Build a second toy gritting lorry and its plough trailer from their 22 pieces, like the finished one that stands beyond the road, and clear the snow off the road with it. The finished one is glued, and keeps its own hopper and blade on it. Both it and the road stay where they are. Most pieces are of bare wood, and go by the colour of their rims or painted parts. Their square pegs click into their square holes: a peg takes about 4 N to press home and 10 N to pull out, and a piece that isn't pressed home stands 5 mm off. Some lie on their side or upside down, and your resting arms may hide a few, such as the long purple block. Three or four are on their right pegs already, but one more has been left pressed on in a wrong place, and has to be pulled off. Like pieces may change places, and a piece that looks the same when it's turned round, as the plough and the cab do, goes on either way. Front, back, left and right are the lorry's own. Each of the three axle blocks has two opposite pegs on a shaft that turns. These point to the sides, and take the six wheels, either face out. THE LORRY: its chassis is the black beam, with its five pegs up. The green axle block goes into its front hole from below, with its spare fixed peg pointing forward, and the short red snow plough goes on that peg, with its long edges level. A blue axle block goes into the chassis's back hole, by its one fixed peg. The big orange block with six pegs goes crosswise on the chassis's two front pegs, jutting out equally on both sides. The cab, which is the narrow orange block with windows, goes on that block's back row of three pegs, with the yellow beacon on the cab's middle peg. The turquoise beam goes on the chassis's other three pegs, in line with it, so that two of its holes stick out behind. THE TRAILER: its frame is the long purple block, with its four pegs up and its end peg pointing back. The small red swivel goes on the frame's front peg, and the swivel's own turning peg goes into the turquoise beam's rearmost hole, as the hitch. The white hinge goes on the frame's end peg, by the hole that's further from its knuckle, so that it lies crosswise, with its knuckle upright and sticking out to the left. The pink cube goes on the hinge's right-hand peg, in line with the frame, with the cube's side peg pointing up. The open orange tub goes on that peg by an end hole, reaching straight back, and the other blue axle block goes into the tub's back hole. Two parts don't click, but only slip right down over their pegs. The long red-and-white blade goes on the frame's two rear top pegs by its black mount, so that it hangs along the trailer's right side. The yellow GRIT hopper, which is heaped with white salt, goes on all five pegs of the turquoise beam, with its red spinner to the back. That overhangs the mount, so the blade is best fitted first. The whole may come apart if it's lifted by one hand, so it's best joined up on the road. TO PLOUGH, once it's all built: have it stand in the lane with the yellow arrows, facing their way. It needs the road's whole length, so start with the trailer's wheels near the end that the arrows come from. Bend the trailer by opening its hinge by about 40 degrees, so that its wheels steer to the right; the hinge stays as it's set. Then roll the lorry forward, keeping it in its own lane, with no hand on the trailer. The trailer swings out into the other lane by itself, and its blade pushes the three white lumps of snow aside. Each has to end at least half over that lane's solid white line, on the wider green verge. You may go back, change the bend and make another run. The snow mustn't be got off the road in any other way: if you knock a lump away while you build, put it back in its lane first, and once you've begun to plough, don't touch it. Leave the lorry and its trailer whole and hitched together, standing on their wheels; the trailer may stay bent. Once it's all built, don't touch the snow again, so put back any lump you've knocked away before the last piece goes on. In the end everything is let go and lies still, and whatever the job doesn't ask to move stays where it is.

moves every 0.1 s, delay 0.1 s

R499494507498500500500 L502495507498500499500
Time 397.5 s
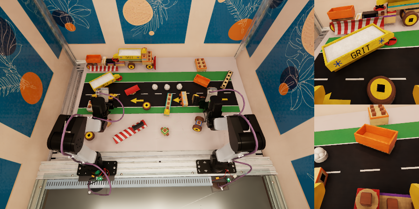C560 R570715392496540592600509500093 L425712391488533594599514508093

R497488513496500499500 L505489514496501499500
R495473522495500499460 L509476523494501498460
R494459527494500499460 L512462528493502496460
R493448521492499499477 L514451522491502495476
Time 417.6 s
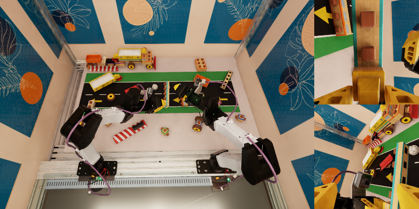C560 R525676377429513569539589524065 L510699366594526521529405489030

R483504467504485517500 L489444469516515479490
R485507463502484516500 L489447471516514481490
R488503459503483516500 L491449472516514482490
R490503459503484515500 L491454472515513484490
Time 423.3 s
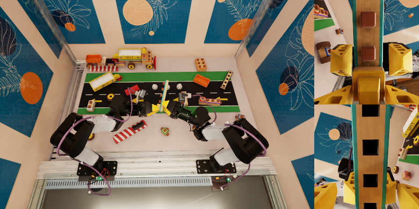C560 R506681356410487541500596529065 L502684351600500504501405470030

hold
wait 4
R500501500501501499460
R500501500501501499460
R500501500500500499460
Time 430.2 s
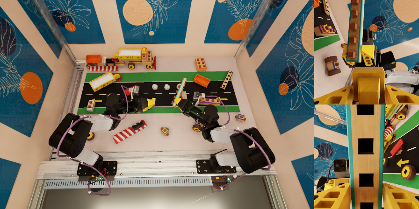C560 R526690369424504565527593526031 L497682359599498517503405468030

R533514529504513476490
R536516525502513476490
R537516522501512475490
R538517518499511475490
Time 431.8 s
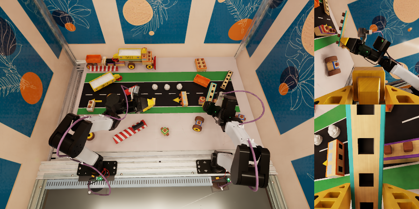C560 R575713373481565573593537491031 L497682359598498517503405468030

R526507479487497485490
R522503483490497487490
R522504478488496487490
R521505473485494487490
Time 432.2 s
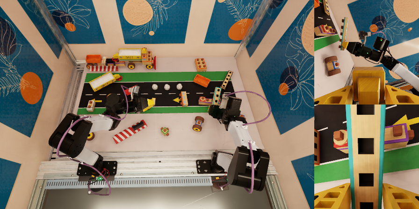C560 R581716366489575565597524489031 L497682359598498517503405468030

R519503477487496490490
R517502472486494490490
R516503466483493491490
R514501471486494492490
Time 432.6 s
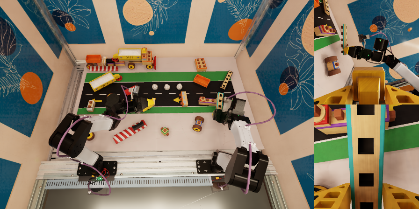C560 R588718358496584553599512488031 L497682359598498517503405468030

R512500467484493493490
R510501462482491494490
R509499466484492496490
R506499466484492497490
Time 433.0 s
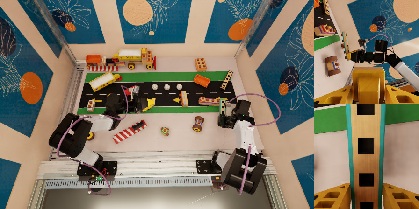C560 R593720348501592540600503491031 L497682359598498517503405468030

R502499467485492498490
R501498469486492499490
R500502476489494500490
R499505483492495501490
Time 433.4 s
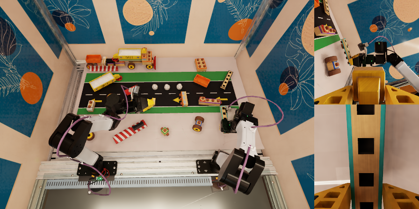C560 R594721340501596529600500497031 L497682359598498517503405468030

R498507488494496501490
R497508489494497502490
R496511490494498502490
R495513491495499503490
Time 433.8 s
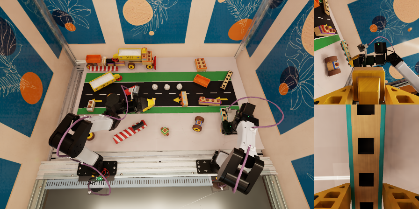C560 R595721339502596527600498500031 L497682359598498517503405468030

R496514492496499503490
R497512495497499503490
R498509498498499502490
R498508499498499502490
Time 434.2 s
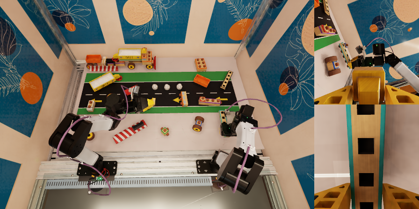C560 R595724337501597526600498500031 L497682359598498517503405468030

R497507498497499503490
R497507497497499503490
R497507497497499503490
R497506497497500503490
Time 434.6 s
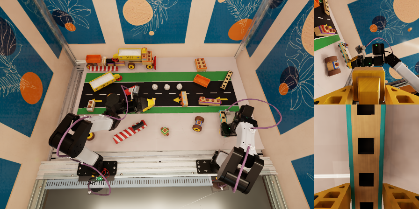C560 R595724338502597526600498500031 L497682359598498517503405468030

R496506497497500503490
R496506497497500503490
R496506497497500503490
R497506497497500503490
R497506496497500503490
R496506496497500503490
R496506496497500503490
R496505497497500503490
R496505497497500503490
R496505497497500503490
R497505497497500503490
R497505497497500503490
R497505497497500503490
R496505497497500503490
R496505497497500503490
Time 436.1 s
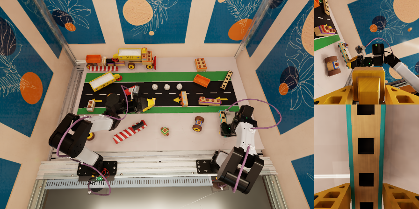C560 R595725337502597526600498500031 L497682359598498517503405468030

R497504497497500503490
R497504497498500503490
R497503498498500503490
R497503498498500502490
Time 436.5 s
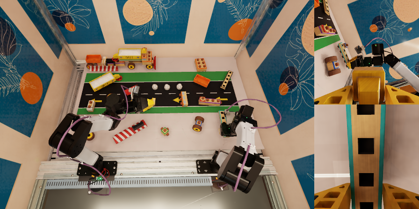C560 R595725337501597525600499500031 L497682359598498517503405468030

R497503498498500502490
R497503498498500502490
R497503498498500502490
R497503498498500502490
R497503498
R498502498
R498506497
R497509497
R497510497
R498510498
R499509500
R498508501
